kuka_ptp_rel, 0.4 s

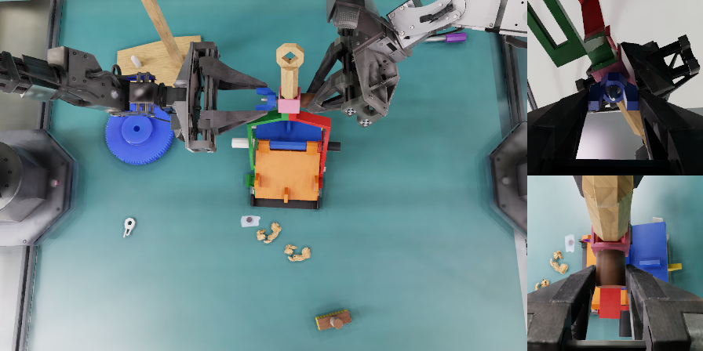R joints -25 -4 30 50 39 -48, 90 -50 194, -21 71 -67, 94 -4 -33, 19. L joints 24 9 53 31 -64 173, 91 27 191, -3 -100 0, 99 -3 11, 32. Camera -156 -7 792, 22 4 -97, 0 -100 -5

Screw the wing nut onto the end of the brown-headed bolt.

R: GRIP(0.0)
L: PTP_REL {A1 -0.08, A2 -0.12, A3 -0.08, A4 -0.06, A5 0.20, A6 0.07}
L: GRIP(43.5)
